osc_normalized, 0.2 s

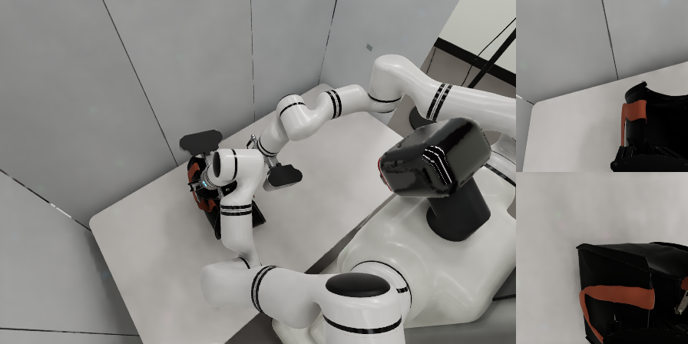R 413 127 178, 29 31 -90, 18 91 37, 39. L 468 218 188, 52 9 -85, -18 -96 -21, 20. Camera 55 323 866, 43 -33 -84, -62 -79 -1

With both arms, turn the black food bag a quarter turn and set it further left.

[0.018, 0.075, -0.014, -0.008, -0.005, 0.214, 1.00, -0.058, 0.112, -0.014, 0.003, 0.000, 0.212, 1.00]
